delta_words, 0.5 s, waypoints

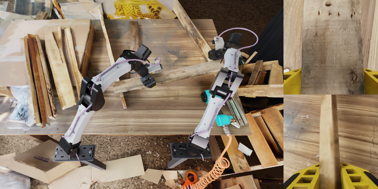R 455 776 747, -13 75 65, 98 -3 22, 20. L 57 770 545, 55 83 4, 21 -10 -97, 75. Camera 903, -1 87 50, 100 1 0

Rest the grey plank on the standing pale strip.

R right 8 down 40 near 12 tipnear 4 cw 3 tipleft 4 close 20 L right 2 down 19 away 1 tipaway 4 cw 2 close 41
